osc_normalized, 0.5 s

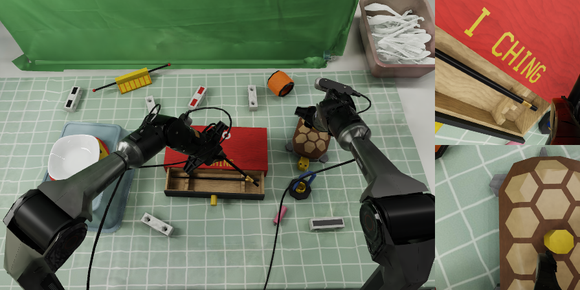R 451 -282 103, 40 -14 -91, -37 -93 -1, 38. L 351 -16 114, 19 -46 -87, 65 -61 46, 5. Camera 6 -30 848, 45 2 -89, 2 -100 -2

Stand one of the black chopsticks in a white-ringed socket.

[0.000, 0.000, 0.000, 0.000, 0.000, 0.000, 0.23, 0.139, -0.063, 0.146, 0.005, -0.406, -0.411, 1.00]
